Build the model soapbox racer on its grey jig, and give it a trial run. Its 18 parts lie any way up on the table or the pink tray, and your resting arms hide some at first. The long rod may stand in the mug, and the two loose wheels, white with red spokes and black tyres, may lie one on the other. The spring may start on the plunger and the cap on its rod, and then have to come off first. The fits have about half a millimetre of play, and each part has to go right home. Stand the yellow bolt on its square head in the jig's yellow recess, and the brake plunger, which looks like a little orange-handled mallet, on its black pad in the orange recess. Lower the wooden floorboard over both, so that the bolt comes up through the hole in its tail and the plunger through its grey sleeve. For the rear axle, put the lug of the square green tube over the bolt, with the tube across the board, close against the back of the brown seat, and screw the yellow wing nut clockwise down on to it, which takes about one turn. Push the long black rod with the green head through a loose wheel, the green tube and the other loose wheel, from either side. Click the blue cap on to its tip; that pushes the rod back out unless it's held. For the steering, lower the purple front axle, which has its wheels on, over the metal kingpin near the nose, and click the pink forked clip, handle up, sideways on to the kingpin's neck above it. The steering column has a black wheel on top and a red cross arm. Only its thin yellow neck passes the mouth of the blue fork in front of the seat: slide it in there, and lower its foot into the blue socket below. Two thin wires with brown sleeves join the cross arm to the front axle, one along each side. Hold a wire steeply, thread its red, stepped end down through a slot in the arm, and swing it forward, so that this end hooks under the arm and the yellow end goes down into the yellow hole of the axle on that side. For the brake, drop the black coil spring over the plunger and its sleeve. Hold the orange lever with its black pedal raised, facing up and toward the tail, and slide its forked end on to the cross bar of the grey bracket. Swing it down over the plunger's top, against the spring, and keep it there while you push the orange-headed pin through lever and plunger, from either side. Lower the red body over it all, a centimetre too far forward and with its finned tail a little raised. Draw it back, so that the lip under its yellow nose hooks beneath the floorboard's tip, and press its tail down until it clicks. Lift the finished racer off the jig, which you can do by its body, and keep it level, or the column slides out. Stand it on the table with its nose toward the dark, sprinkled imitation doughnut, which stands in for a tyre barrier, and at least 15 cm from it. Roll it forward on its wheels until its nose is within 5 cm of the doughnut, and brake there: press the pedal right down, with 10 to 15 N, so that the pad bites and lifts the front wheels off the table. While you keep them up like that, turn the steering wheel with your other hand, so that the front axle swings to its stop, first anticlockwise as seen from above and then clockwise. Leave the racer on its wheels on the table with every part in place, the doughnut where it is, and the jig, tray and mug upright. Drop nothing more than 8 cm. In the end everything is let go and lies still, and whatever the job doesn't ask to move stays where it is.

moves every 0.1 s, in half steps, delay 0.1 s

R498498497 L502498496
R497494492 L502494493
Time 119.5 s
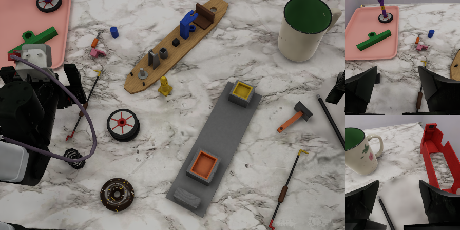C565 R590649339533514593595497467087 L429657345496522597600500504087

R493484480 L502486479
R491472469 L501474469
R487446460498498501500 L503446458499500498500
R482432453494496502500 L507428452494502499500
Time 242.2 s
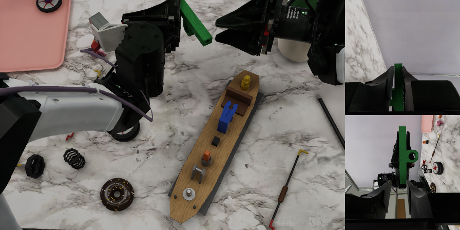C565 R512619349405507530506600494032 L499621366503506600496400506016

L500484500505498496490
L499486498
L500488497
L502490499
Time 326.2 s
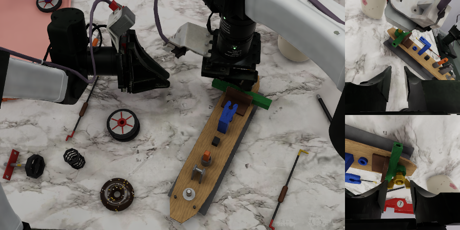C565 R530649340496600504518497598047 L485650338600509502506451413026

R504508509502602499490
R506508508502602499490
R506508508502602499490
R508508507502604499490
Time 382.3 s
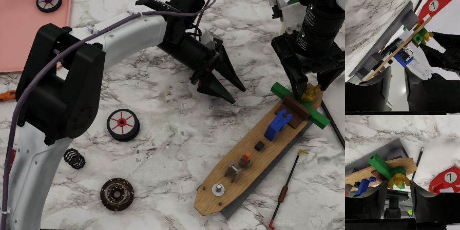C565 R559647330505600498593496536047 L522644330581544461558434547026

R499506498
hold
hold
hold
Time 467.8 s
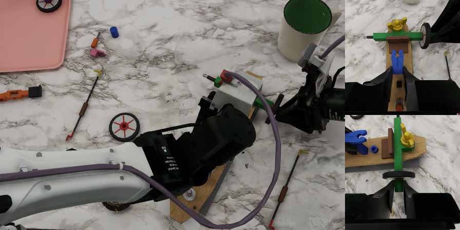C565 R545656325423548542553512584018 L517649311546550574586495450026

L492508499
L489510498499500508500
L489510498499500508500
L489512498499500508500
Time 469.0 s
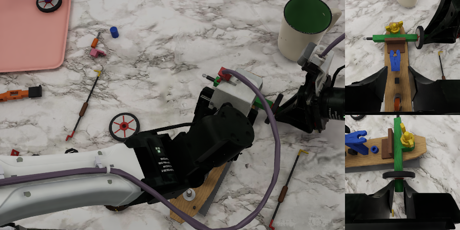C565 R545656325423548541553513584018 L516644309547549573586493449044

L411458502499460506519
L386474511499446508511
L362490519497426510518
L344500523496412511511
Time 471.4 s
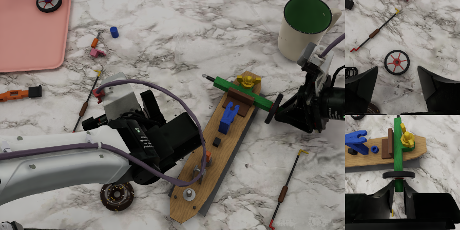C565 R545656325423548541552513584018 L470659315463551578589494546084

hold
hold
hold
L504498499
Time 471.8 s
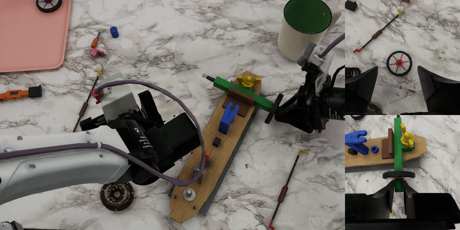C565 R545656325423548541552513584018 L469659315462550577588496547084

L504498499
L506498501
L507498502
L507498502
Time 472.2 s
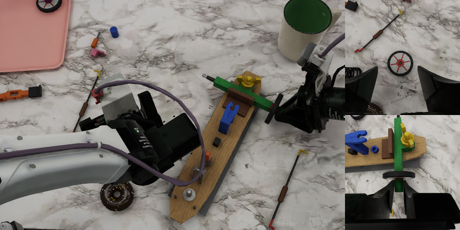C565 R545656325423548541552513584018 L468660315461550577588497547084

L507498502
L505504504500502497500
L504508505
L502520509502504499500
L497530510
L495532506
L491536504498506504500
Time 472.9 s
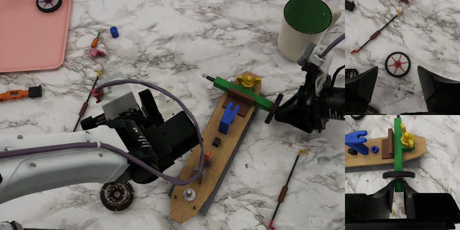C565 R545656325423548541552513584018 L469660316462550578588494546084

L492532506498506504500
L492530503
L492528503
L494528502
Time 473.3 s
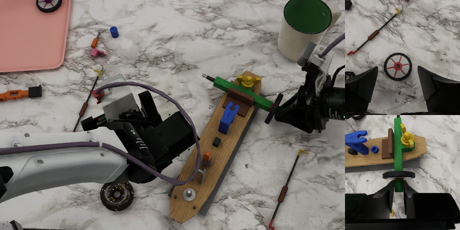C565 R545656325423548541552513584018 L468663318463550578589495545084

L491528502
L490526500
L492526499
L492524499
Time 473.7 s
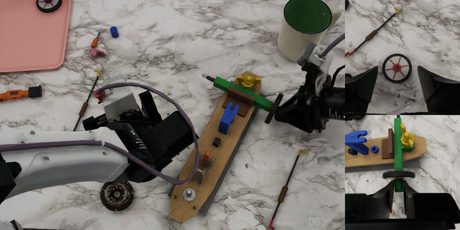C565 R545656325423548541552512584018 L468665319463549579589494545084

L492524496
L492522496
L491520494
L491518494
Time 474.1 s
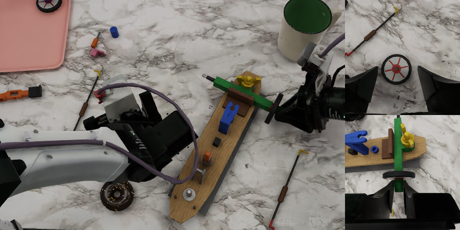C565 R545656325423548541552512584018 L468666319463549579589494545084

L490518493
L491516492
L492514493
L498510497
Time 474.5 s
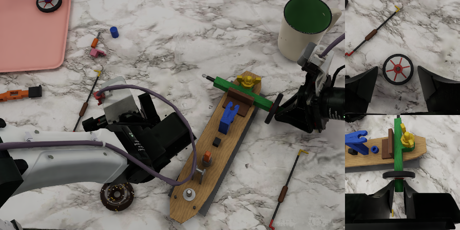C565 R545656325423548541552512584018 L467667319463549579589496545084

L502506499
L502504499
hold
hold
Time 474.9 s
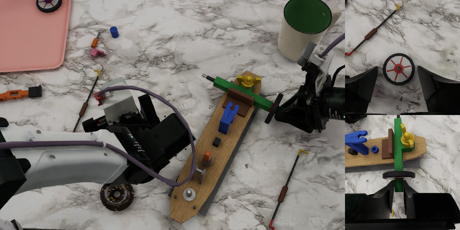C565 R545656325423548541552512584018 L467668318463550579590496544084

L502500499500500500471
L500500500500498500471
L500500500500498500478
L500498500502498499489
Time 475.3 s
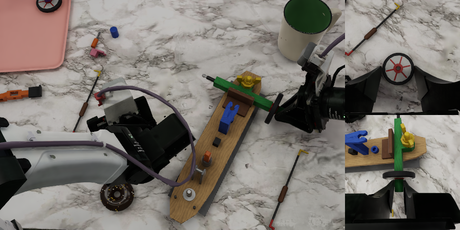C565 R545656325422548541552512584018 L467668318464550579590496544067

L500498500500500500489
L500500500500500500489
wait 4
L500492500
L500486500
L501468502499500498490
L505452504499500496490
L514434512496498488490
L525420524493498478490
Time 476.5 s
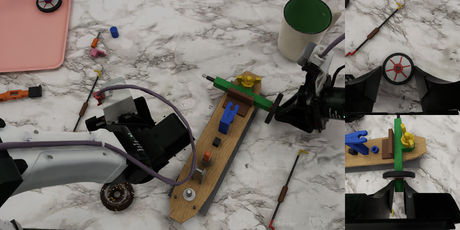C565 R545656325422548541552512584018 L466667317463551577590499544067

L543420540484498459490
L552428546474500449490
L563444550462502436490
L576454551455506427490
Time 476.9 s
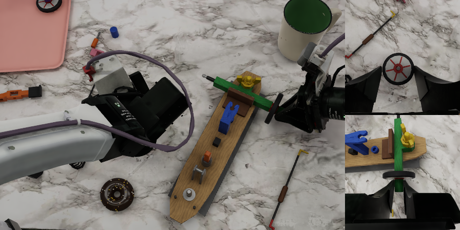C565 R545656325422548541552512584018 L471657324469563572586486549067

L582470548449510416490
L588482544444512409490
L593498537440514405490
L601502534441516402490
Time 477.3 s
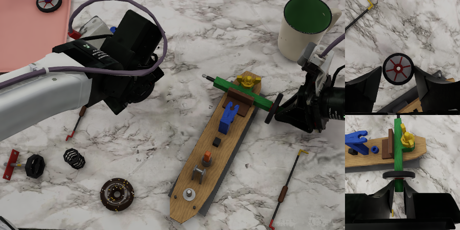C565 R545656325422548541552512584018 L478649335495584555574467558067

L608498534444514399490
L613490540448512399490
L611488541456510405490
L607488542462508411490
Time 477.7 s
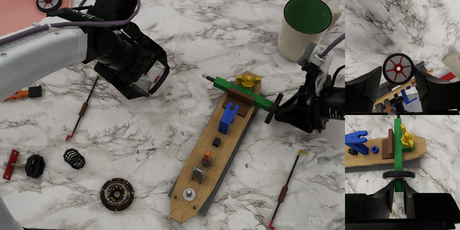C565 R545656325422548541552512584018 L486652343531591528558459570067

L603480530475508426490
L600470522484508439490
L587456512495508454490
L576450508503506465490
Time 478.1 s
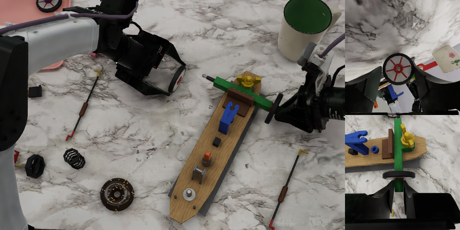C565 R545656325422548541552512584018 L494656347554583512545459579067

L567452502507506472490
L558456501509506478490
L542462503508506481490
L532464506508506484490
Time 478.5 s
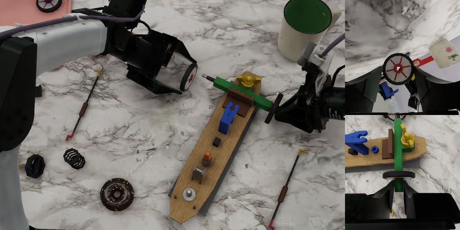C565 R545656325422548541552512584018 L500654346560579511542457580067

L526466508509506486490
L525468506509506486490
L525468506509506486490
L525468506509506486490
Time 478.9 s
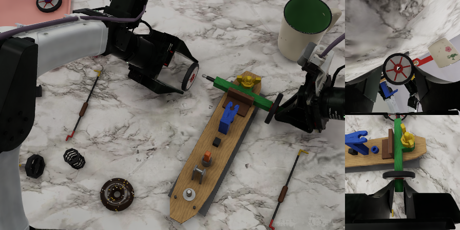C565 R545656325422548541552512584018 L501654347561579512542456580067

L524470505508506487490
L517474502506504491490
L511480502505502494490
L505484504
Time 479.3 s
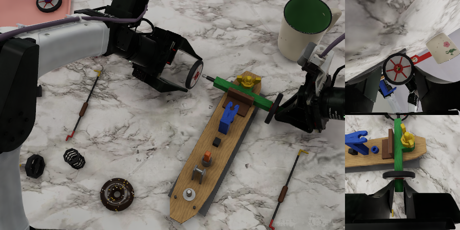C565 R545656325422548541552512584018 L503652347565575512541453578067

L501486504
L500488503
L498490501
L498490501
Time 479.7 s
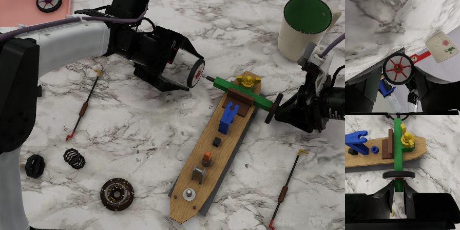C565 R545656325422548541552512584018 L503651347566574512541451577067

L498490501
L498492501
hold
hold
L497506500
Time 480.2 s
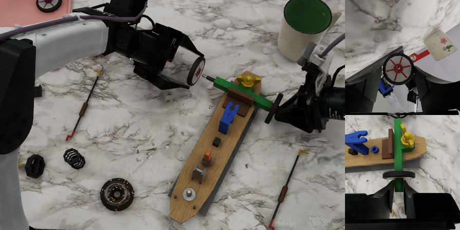C565 R545656325422548541552512584018 L503650347566574513540450577067

L497506500
L497506500
L497506500
L499506498
L497506500
L499506498
L497506500
L500504500
L502504499
L505504496497500500490
L508506497
L508506494
L508506494
L506506495
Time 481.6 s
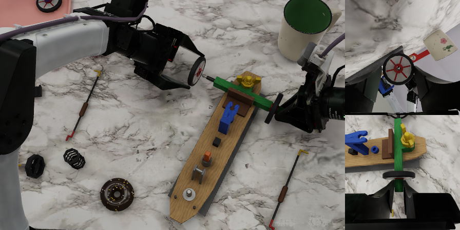C565 R545656325422548541552512584018 L504649347566574513540450577067

L505506496
L503506498
L503506498
L502506499
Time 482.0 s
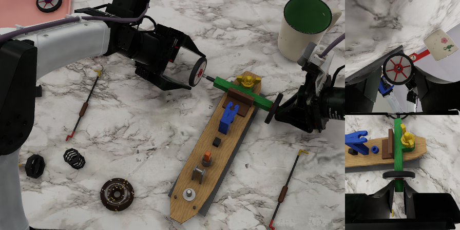C565 R545656325422548541552512584018 L504649346566574513540451577067

L500506500
L500506500
L500506500
L500506500
L500506500
L499506498
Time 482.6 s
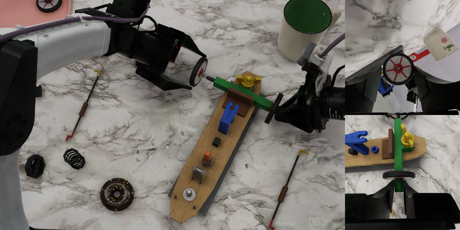C565 R545656325422548541552512584018 L505649347566574513540450577067

L499506498
L499506498
L499506498
L499508498
L499508498
L499510498
L499510498496500501490
L498510497
L498508497
L499504498
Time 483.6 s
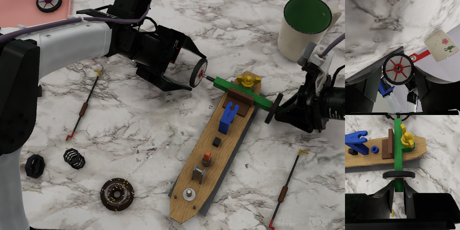C565 R545656325422548541552512584018 L505651347566574512540451577067

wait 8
L499498498
L499496498
L499496498
L499494498
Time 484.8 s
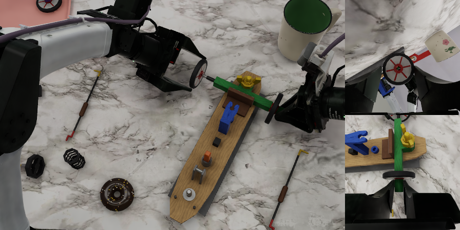C565 R545656325422548541552512584018 L505651346566574512540452578067

L499494498
L500494500
L500492500
L500492500
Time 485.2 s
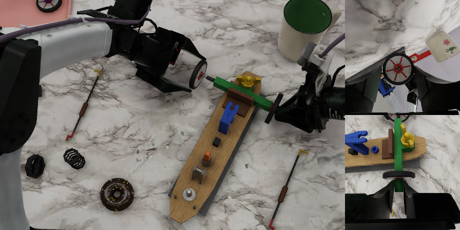C565 R545656325422548541552512584018 L504651346566574511540453578067

L501492502
L501492502
L501492502
L501492502
L501492502
L501494502
L501494502
L501494502
L501494502
L500494503
L500494503
L502494503
L502492503
L504490505504500499490
L504488505
L505488504
L508488504
L510488503506502498490
L513488500
L514488499506502498490
L517488500506504498490
L516488501506502498490
L517488500506502498490
